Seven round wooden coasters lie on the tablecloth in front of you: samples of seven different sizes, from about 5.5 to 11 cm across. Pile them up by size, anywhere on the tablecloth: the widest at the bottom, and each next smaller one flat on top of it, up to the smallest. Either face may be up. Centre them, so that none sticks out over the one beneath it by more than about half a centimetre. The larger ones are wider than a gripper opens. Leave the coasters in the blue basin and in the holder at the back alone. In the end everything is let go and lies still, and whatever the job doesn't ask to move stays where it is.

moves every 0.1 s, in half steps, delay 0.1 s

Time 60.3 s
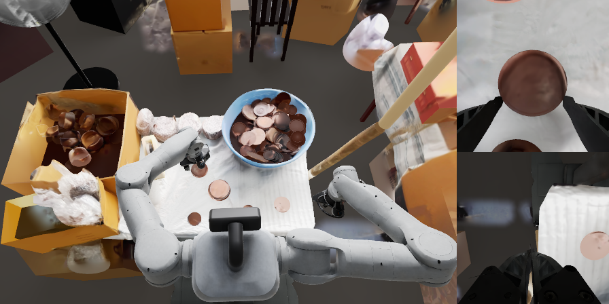C563 R597792335500600500400500497000e623686272 L459818392501600501415501447078e419719332

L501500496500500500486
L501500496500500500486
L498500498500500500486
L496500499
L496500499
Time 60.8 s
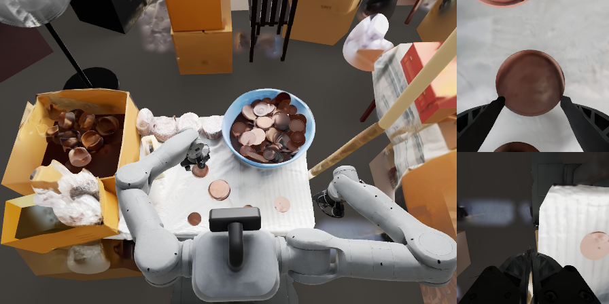C563 R597792335500600500400500497000e623686272 L459818391500600500415501447075e419719332

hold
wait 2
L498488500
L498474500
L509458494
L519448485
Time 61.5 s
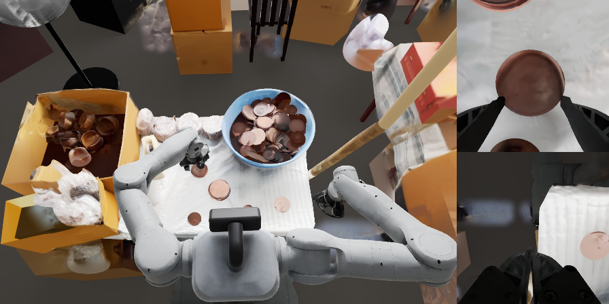C563 R597792335500600500400500497000e623686272 L459815390500600500415500447075e417718331

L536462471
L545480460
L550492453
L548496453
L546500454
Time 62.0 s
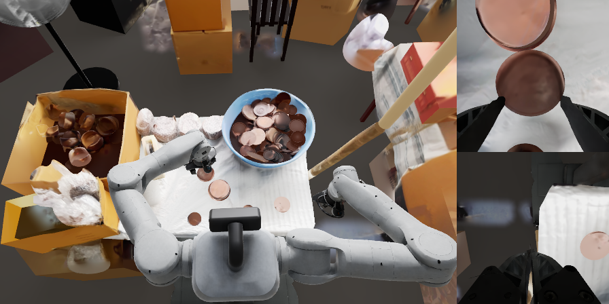C563 R597792335500600500400500497000e623686272 L468808382500600501416501447075e415715330

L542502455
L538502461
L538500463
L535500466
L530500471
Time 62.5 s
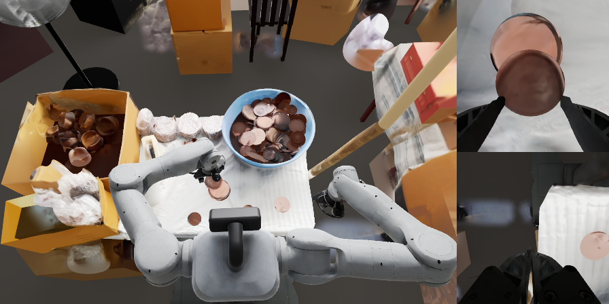C563 R597792335500600500400500497000e623686272 L477808372500600501416501446075e416716330

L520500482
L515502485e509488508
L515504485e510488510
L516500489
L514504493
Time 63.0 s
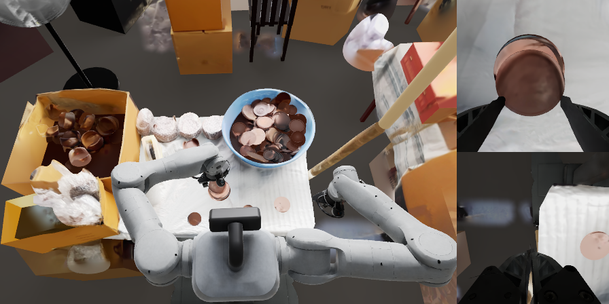C563 R597792335500600500400500497000e623686272 L481809368500600500416500447075e417715332

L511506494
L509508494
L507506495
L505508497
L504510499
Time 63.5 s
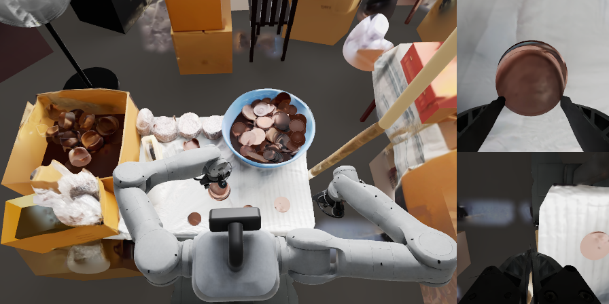C563 R597792335500600500400500497000e623686272 L483811367500600500415500447075e418716332

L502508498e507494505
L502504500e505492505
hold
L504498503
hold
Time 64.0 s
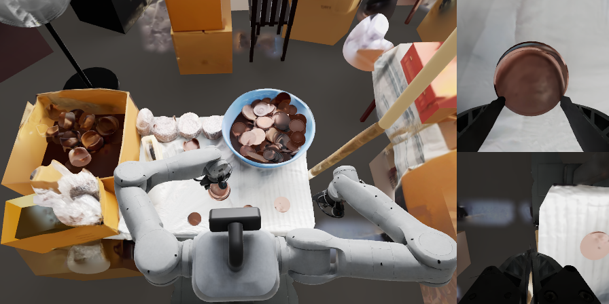C563 R597792335500600500400500497000e623686272 L483812366500600500415500447075e419715333

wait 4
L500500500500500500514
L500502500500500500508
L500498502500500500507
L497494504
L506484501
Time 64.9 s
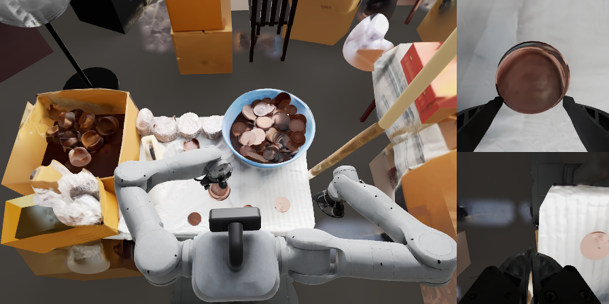C563 R597792335500600500400500497000e623686272 L484812367500600500415501447081e419715333

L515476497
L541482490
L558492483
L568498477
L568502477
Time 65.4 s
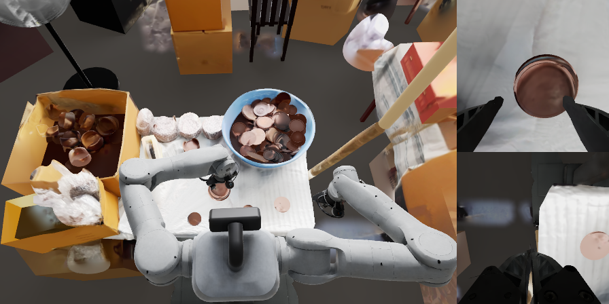C563 R597792335500600500400500497000e623686272 L492808365500600501416501446081e424715335

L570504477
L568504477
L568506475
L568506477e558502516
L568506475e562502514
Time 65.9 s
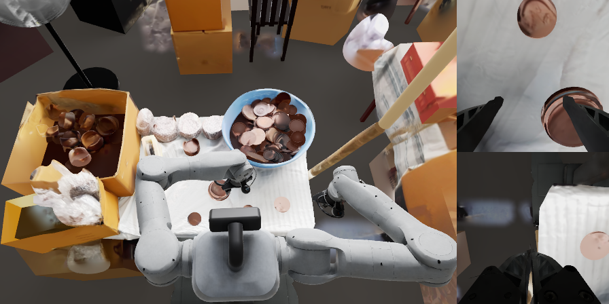C563 R597792335500600500400500497000e623686272 L509809360500600501416501446081e437718339

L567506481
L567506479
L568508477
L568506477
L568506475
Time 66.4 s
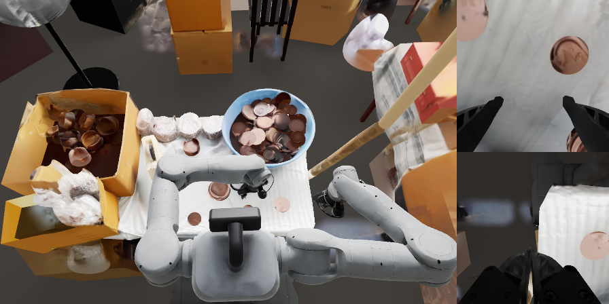C563 R597792335500600500400500497000e623686272 L525810355500600501415501447081e452720341

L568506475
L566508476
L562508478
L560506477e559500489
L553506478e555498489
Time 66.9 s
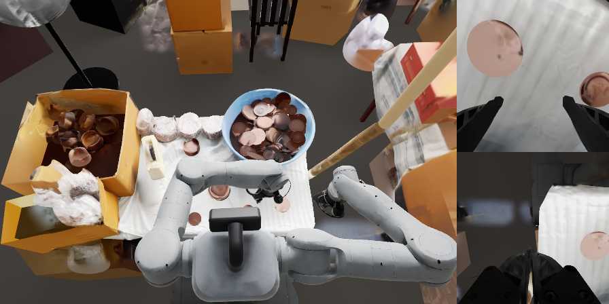C563 R597792335500600500400500497000e623686272 L542812350500600501415501447081e467722339

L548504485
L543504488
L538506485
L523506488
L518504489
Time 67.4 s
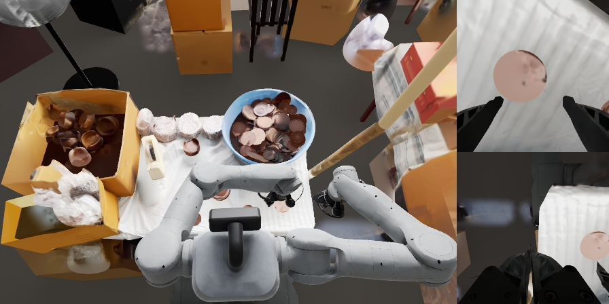C563 R597792335500600500400500497000e623686272 L553813347501600501415501447081e478722336

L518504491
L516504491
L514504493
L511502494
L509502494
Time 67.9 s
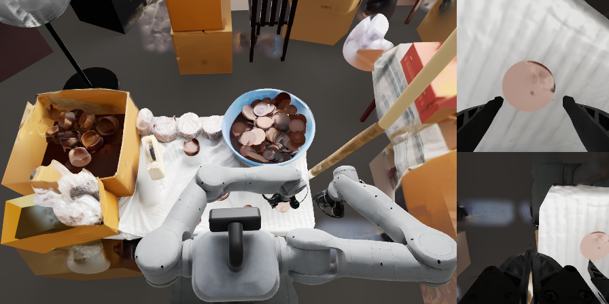C563 R597792335500600500400500497000e623686272 L557813346501600501415501447081e482723334

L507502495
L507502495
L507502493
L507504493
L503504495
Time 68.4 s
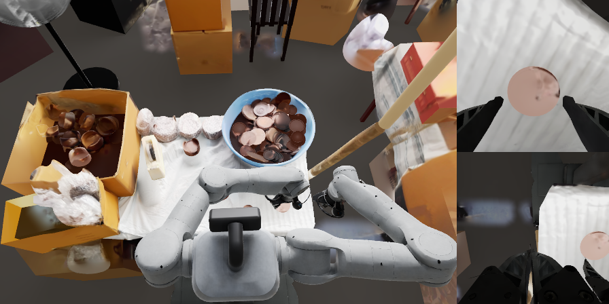C563 R597792335500600500400500497000e623686272 L559813346501600501415501447081e484723333

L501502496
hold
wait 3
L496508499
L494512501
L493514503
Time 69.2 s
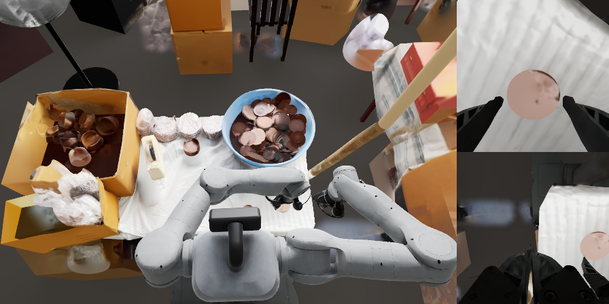C563 R597792335500600500400500497000e623686272 L559814345500600500415500447081e485724332

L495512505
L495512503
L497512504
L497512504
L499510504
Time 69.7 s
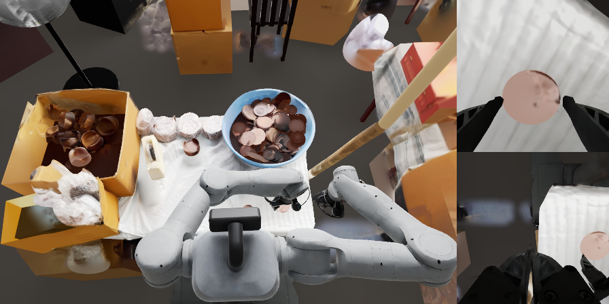C563 R597792335500600500400500497000e623686272 L558817345500600500415500447081e485725332

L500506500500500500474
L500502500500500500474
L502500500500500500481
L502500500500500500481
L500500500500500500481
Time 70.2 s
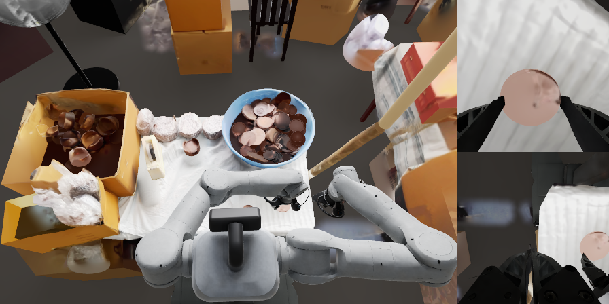C563 R597792335500600500400500497000e623686272 L558818345500600500415500447075e485725332

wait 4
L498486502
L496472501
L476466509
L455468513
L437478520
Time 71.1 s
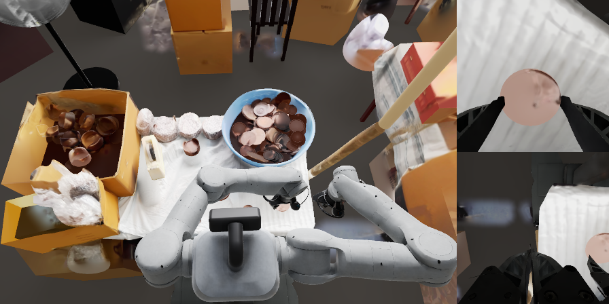C563 R597792335500600500400500497000e623686272 L556813345500600500415500447075e481723334

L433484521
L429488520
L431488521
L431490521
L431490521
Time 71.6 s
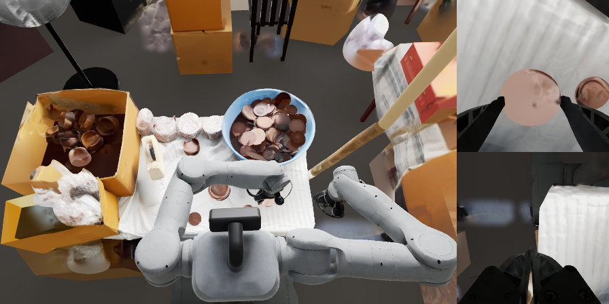C563 R597792335500600500400500497000e623686272 L539810349500600500415500447075e465720340

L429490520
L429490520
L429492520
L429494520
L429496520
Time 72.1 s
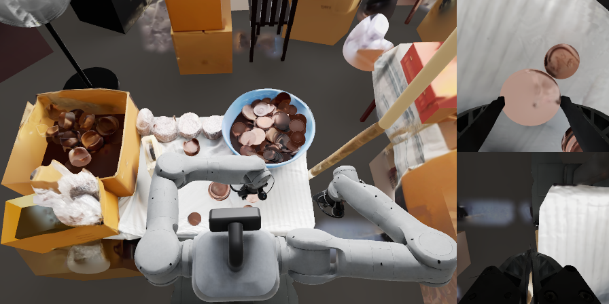C563 R597792335500600500400500497000e623686272 L522808353500600500415500447075e448717341

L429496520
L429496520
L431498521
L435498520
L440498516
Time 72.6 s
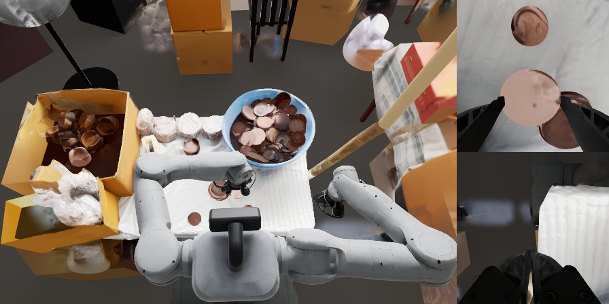C563 R597792335500600500400500497000e623686272 L505807358500600500415500447075e434714339

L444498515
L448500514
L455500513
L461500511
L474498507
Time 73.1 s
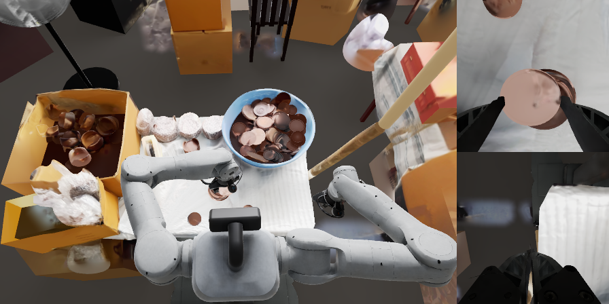C563 R597792335500600500400500497000e623686272 L492807361500600500415500447075e424711336

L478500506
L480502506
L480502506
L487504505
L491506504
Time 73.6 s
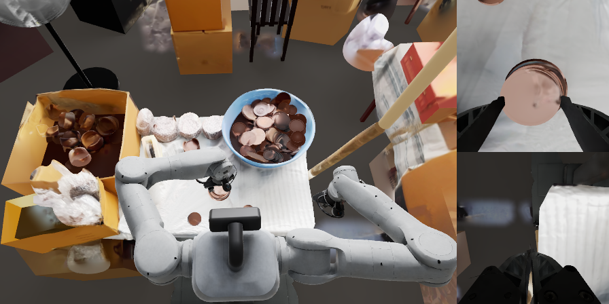C563 R597792335500600500400500497000e623686272 L488808362500600500415500447075e421711335

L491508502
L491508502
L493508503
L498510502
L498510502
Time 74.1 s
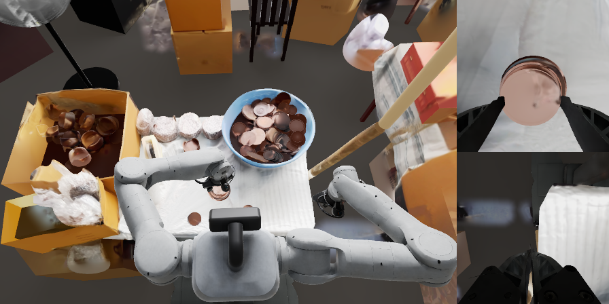C563 R597792335500600500400500497000e623686272 L486809362500600500415500447075e420711334

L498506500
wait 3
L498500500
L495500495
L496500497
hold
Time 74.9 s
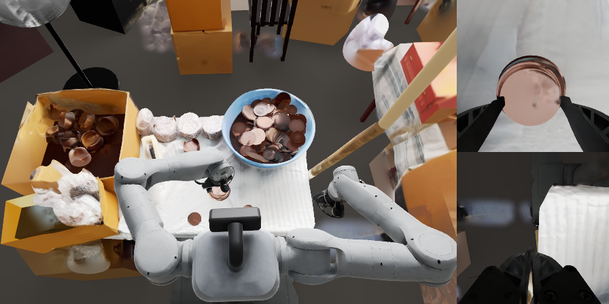C563 R597792335500600500400500497000e623686272 L486810362500600500415500447075e420712334

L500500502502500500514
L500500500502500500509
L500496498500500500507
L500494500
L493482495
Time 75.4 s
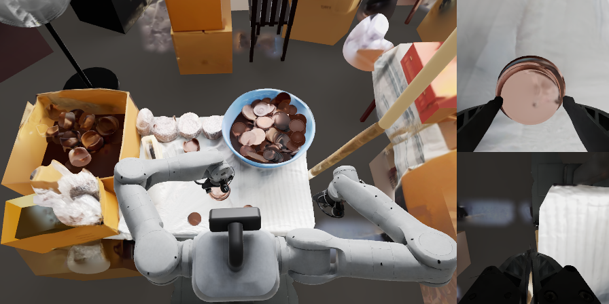C563 R597792335500600500400500497000e623686272 L485810362500600501415500447081e419711334

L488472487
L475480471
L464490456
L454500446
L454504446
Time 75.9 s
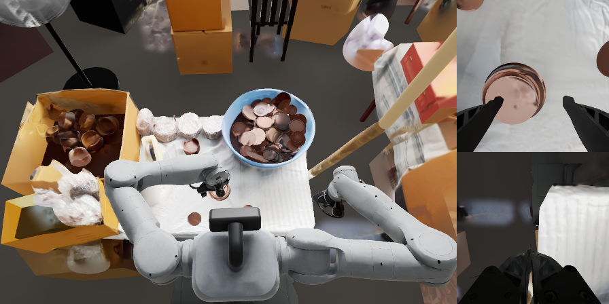C563 R597792335500600500400500497000e623686272 L480807355500600500415500447081e412709330

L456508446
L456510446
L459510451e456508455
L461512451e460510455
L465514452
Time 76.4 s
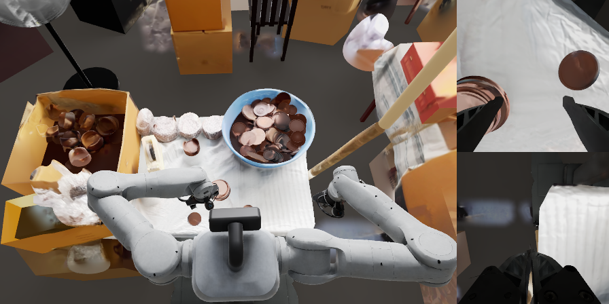C563 R597792335500600500400500497000e623686272 L469809342500600501415500447081e402709320

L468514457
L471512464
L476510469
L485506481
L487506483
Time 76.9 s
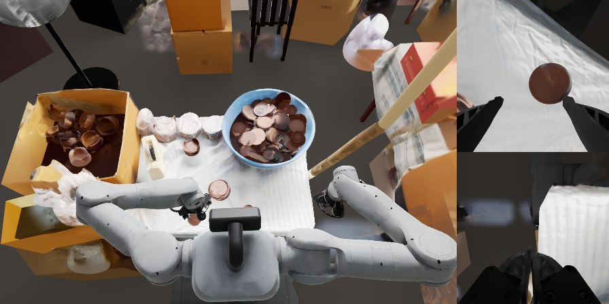C563 R597792335500600500400500497000e623686272 L463812333500600500415500447081e396709313

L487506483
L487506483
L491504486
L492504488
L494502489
